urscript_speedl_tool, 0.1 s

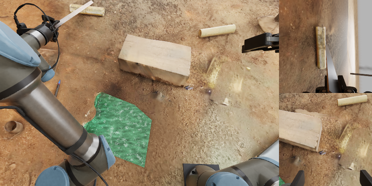R 331 334 285, 0 88 48, 100 0 0, 88. L -444 555 662, 11 35 93, 10 -94 34, 16. Camera 834, -2 91 42, 100 2 0

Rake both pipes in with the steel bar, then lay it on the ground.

speedl(in_tool([0.000, 0.000, 0.000, 0.00, 0.00, 0.00]), a=5) # right
rq_move(0) # right
speedl(in_tool([-0.002, -0.009, -0.055, 0.00, 0.00, 0.00]), a=5) # left
rq_move(254) # left
